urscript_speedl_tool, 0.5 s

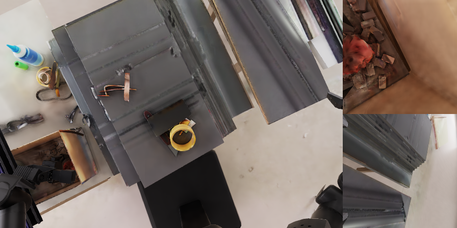R 496 698 132, -62 58 53, 66 1 75, 107. L -412 1070 -186, 24 97 -3, -11 0 -99, 70. Camera 1133, 3 100 4, 100 -3 0

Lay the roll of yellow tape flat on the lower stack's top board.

speedl(in_tool([0.000, 0.000, 0.000, 0.00, 0.00, 0.00]), a=5) # right
rq_move(0) # right
speedl(in_tool([0.045, 0.002, -0.183, 0.00, 0.00, 0.00]), a=5) # left
rq_move(85) # left
